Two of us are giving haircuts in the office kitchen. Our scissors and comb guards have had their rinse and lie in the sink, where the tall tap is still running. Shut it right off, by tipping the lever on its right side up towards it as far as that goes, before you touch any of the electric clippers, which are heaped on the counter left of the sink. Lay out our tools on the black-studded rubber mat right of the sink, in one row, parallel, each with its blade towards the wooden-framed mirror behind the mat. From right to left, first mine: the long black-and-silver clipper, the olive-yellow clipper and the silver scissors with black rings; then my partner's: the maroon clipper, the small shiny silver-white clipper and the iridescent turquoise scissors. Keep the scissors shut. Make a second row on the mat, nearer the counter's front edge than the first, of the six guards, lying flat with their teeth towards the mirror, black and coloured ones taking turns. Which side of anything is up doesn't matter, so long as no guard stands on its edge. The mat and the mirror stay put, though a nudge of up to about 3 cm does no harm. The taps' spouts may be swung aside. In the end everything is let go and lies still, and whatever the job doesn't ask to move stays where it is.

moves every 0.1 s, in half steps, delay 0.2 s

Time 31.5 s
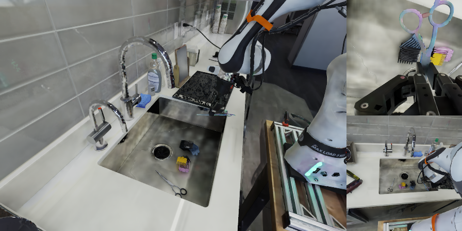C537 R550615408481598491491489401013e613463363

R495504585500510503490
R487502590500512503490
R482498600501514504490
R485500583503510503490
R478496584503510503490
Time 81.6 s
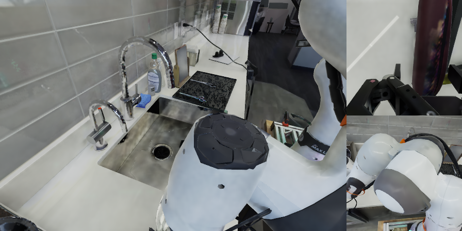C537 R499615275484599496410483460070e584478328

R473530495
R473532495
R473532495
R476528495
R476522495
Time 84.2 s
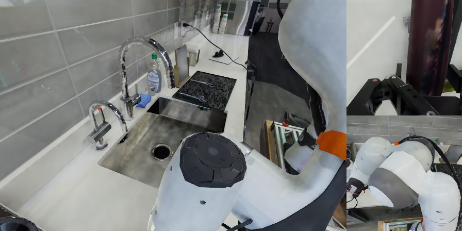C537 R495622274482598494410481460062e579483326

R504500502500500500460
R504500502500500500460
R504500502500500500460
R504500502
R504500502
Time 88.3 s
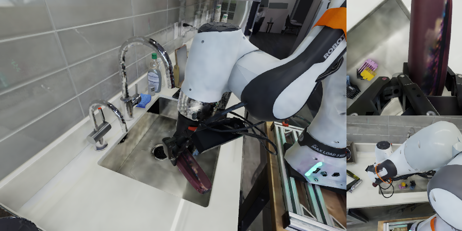C537 R510601329489599498415490449049e607464347

R489484500
R487484501
R489484503
R490488501
R490492498
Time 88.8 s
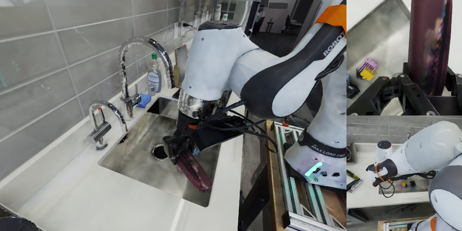C537 R510600329489599497415489448049e608463347

R493498496
R496502496
R497504497
R499506496
R497506497
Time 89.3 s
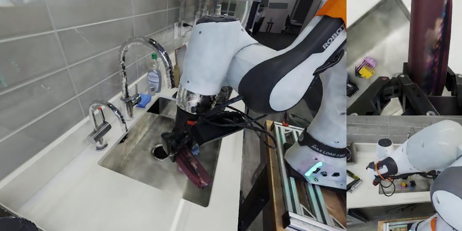C537 R509598329489599496416489447049e609463347

R497506497
R499506499
R497504500
R497504500
hold
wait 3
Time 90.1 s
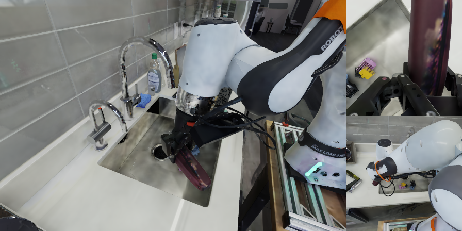C537 R509599329489599496416489447049e608463347

hold
R509502527500498500490
R520504556501496499490
R525506567501494499490
R535508583501492499490
R542506587501490499490
R547504593503488500490
R542498573501490501490
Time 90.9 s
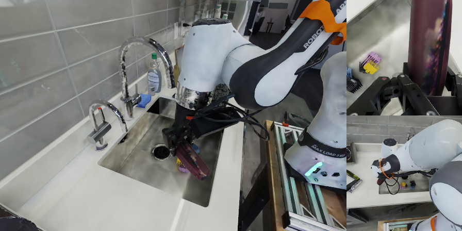C537 R510601338491600497417491446049e608463349

R542496573501490501490
R544496575500490503490
R546498583500490503490
R542498570501492504490
R542498573503490503490
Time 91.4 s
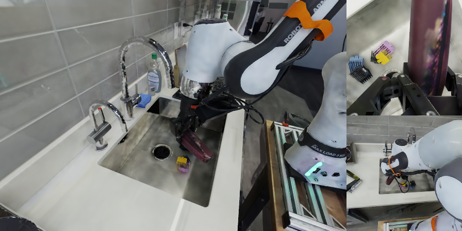C537 R515602353493600497419492441049e610463351

R542498573503490503490
R543498583503488503490
R538498569503490503490
R539498573501490501490
R541498574501490501490
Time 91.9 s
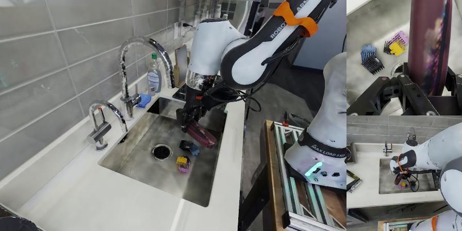C537 R520603368494600497422493438049e612462354

R543498583501488501490
R540498567501490501490
R540498567501490501490
R539498570501490501490
R542498579500488500490
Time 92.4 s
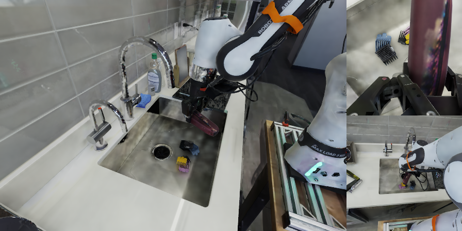C537 R525604383494600498425494434049e613462356

R537498564500490500490
R537500567500490500490
R535500572500490500490
R536500581500488497490
R530500569500490497490
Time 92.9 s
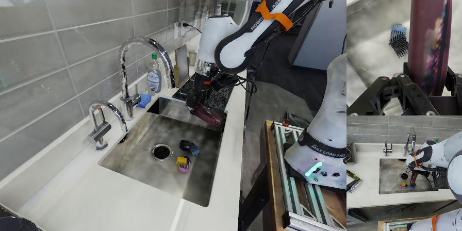C537 R530604396494600498429494430049e614462359

R527500574500490497490
R525502576500490497490
R528502587500488497490
R524502571500490497490
R524502577500490497490
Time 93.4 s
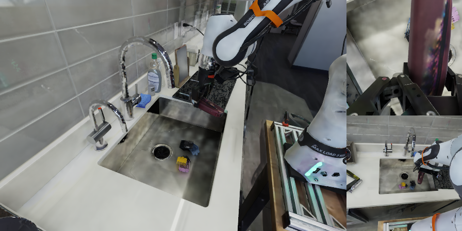C537 R535604410494600499432495427049e613463361

R522502578499490496490
R525502587499490496490
R521502574499492496490
R519504578502490496490
R518504582502490496490
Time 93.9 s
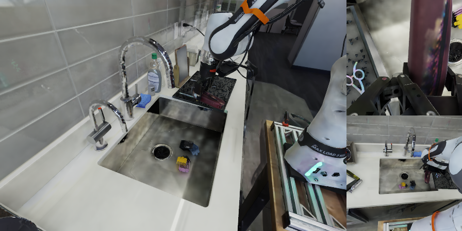C537 R539604425495600499436495423049e610464365

R519504590502488496490
R517502575499490496490
R515502580499490496490
R512502585499490496490
R513502595500490497490
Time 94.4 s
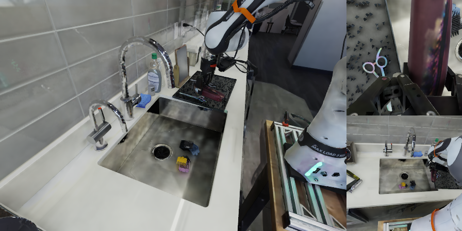C537 R543604439496600499440497420049e606466369

R512504579500492497490
R511504584502490496490
R509504585500490494490
R506502596500490494490
R507502579499492496490
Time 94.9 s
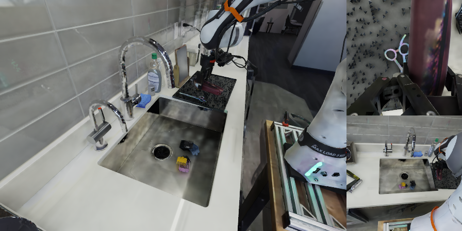C537 R544604453496600499443497418049e601470375

R505504584502492496490
R504504588502490496490
R502504598502488496490
R501504579499490496490
R500504583499492496490
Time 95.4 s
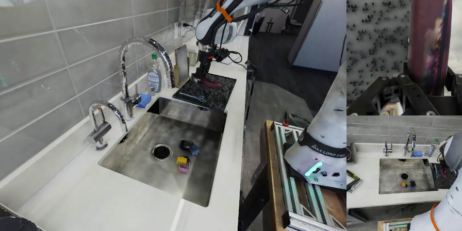C537 R545604468497600500447498415049e596475381

R498504588499490496490
R495504599500490497490
R497504581500492497490
R497510583502492496490
R497514586500490494490
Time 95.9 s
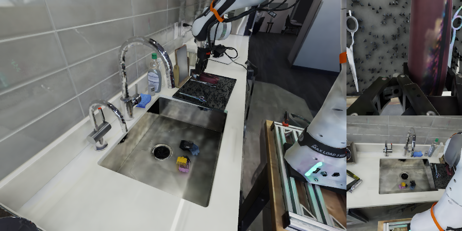C537 R545604483498600500451499413049e592481389

R494516595499490496490
R495542585500492497490
R499562568500492497490
R499564545500494497490
R498562527
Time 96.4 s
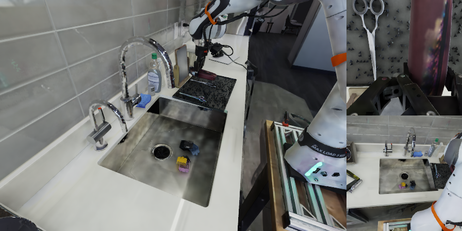C537 R545607497499600500455499411049e588490397

R495552518
R495542515
R497534514
R500524514
R503520514
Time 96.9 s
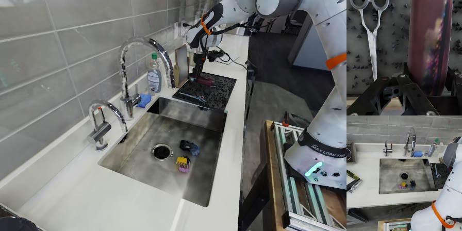C537 R544618499500600498456498410049e586498403

R503516514
R503518514
R501514513
R501516513
R503516511
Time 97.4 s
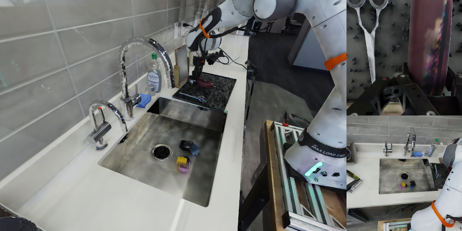C537 R544622500500600498456498410049e585500404

R503514511
R503510511
R503506511
R503502511504498499514
R503500511504498499512
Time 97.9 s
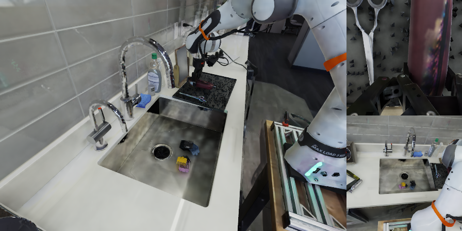C537 R544624500500600498456498410049e585501404

R503500511504498499512
R504502507503498497505
R507506502
R507508499
R507506499
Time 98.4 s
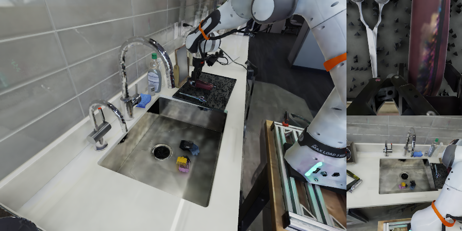C537 R543623501499600500456499410061e585502405

R507504499
R506502500
hold
hold
hold
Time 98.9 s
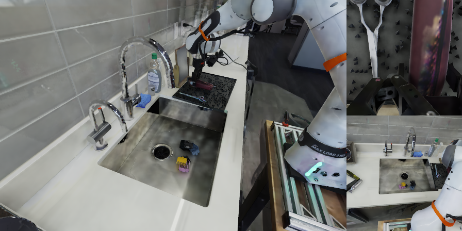C537 R544624501500600500457500410061e585502405

hold
hold
hold
hold
hold
hold
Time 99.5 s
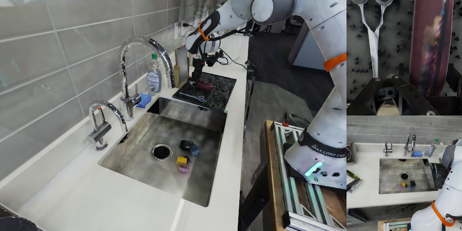C537 R544624502501600500457501410061e584502404

R501474499
R500446497
R495414474499504501500
R488388447496506501500
R485404415493508501500
R487432391492508500500
R490460377490510498500
R499480395492508497500
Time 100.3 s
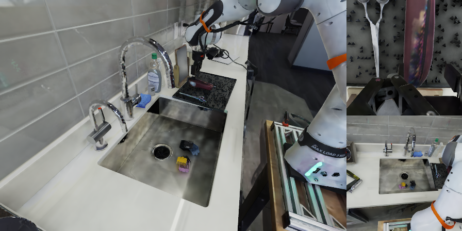C537 R541612499500600501456502410061e585495400

R499486398493508498500
R498484400494508500500
R495480394496510498500
R498480411497508500500
R496478407497508500500
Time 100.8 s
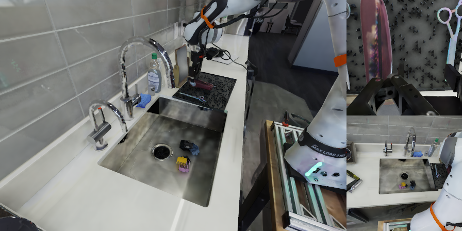C537 R538610482502600497452499412061e586487391

R498478405497508500500
R498478397497510500500
R499480412499508501500
R499480409499508501500
R499480407499508501500
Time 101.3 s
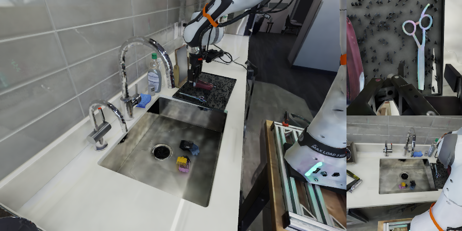C537 R535608466504600495448498415061e588481384

R498480397496510501500
R499480415497508503500
R498480411499508501500
R498480408499508501500
R497480398497508500500
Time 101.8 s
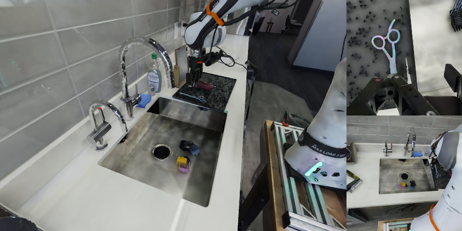C537 R533608451504600493444497417061e591476377

R498482414497506500500
R496480412499508501500
R495480408499508501500
R494480398497510503500
R495482414497506503500
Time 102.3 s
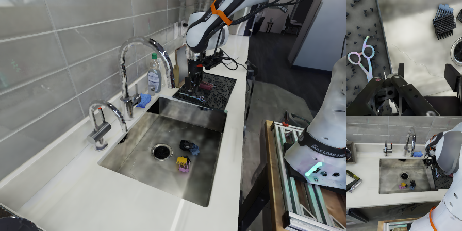C537 R532607437506599492441497420061e594472372

R495480411497506503500
R496480409499508501500
R494480401497510500500
R495482416499508501500
R495480414499506501500
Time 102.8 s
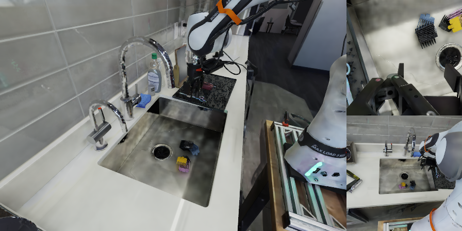C537 R530606422506599489437496422061e598469367

R495480411499508501500
R495480402499508501500
R496482418499508501500
R495482416499508501500
R495480414499508501500
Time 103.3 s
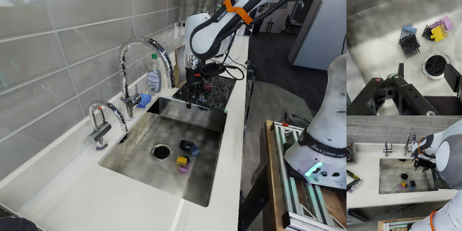C537 R527605406507599488434495425061e601467363

R494480404497508500500
R495482419499506501500
R495482416499508501500
R495482414496510501500
R494482404496510501500
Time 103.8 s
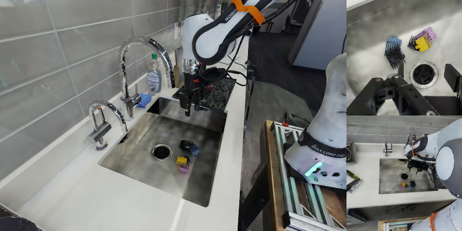C537 R525604391508599486431495428061e604465360

R495482419496508501500
R492482414496510501500
R491482409496510501500
R489482399494512503500
R492482416494510503500
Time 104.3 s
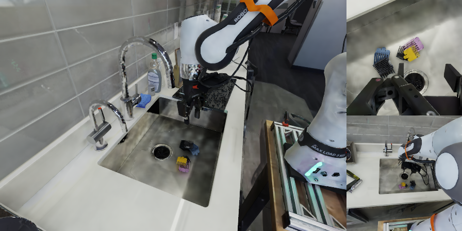C537 R524604377509599486428496430061e606464357

R492482414494510503500
R491482412494510500500
R487482402494512500500
R490484418494510500500
R488484415494510500500
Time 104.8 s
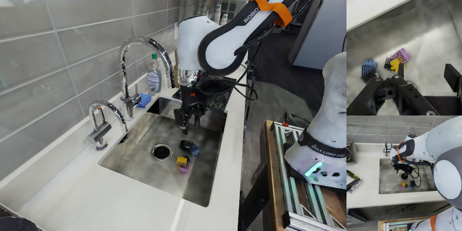C537 R521603362509598484425496434061e606464354

R484482413494510500500
R479482403494512500500
R481482419494510500500
R475484416494510500500
R472486413494510500500
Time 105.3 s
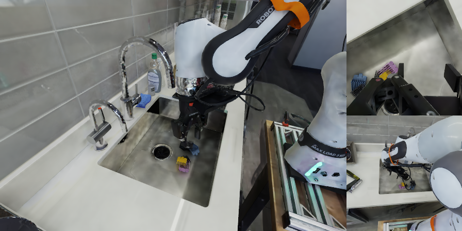C537 R519602347510598482423496437061e606464351

R468488403493510498500
R472492419493508498500
R471494417494510497500
R468496414494510497500
R464496404493512496500
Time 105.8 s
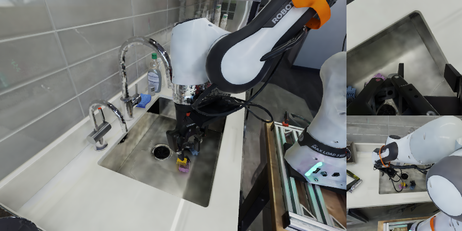C537 R516601331510598480420496440061e604464348

R468496417493510496500
R466496416493510496500
R465496412493510496500
R463494400493510496500
R469494416493508496500
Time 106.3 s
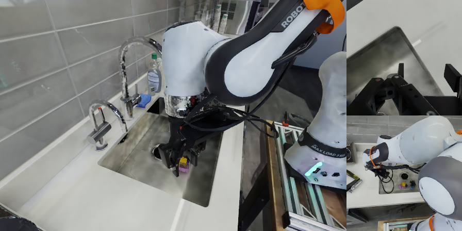C537 R512601319510597478417496444061e601466346

R468496412492508494500
R467496410493510493500
R461494402493512493500
R469494416493510493500
R469494413493508493500
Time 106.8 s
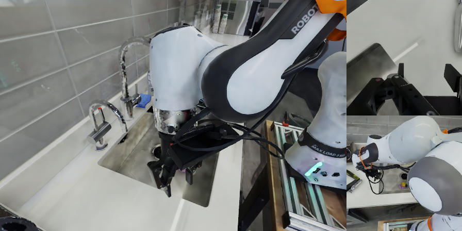C537 R507600305510597477415496447061e596468343

R467494410492508491500
R464494402492510491500
R471494417492508491500
R469494413493508490505
R468494409492508489505
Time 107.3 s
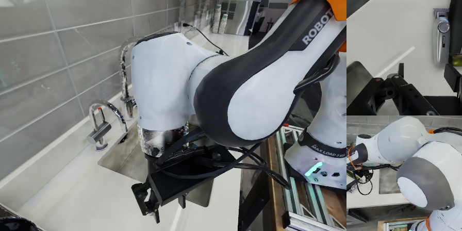C537 R502600291510596475413496451061e590472339

R465492403492510489505
R469494416493508490500
R473496423493508490500
R477494433493506490500
R479494440495506491500
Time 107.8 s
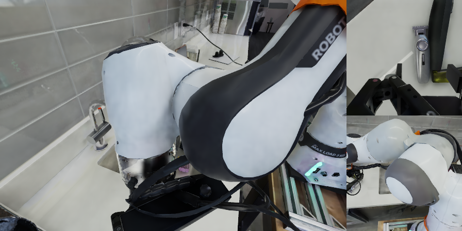C537 R497601277511596473411497455066e584476335

R481492446495506491500
R484492452495504491500
R488490459495504491500
R491490462494504494500
R492490466494504494500
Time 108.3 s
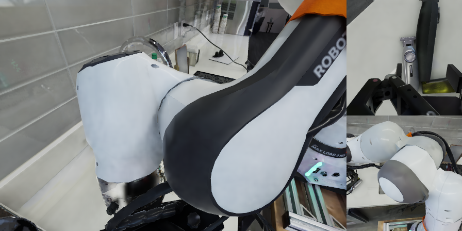C537 R493601269512595471410498457066e580480332

R494490464496502493500
R494490464496502493500
R495490469496502493500
R498492477496502493500
R500492483496502493500
